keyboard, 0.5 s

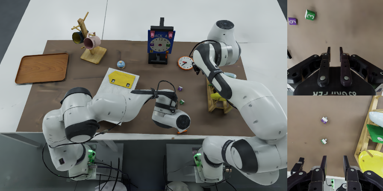R 318 850 567, -1 100 0, 99 0 11, 30. L 165 1084 412, -3 88 47, -19 46 -87, 24. Camera 1145, 0 90 44, 100 0 0

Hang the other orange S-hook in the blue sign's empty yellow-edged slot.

R> x1 L> d38 f8 s81 k13 q13 l8 x1
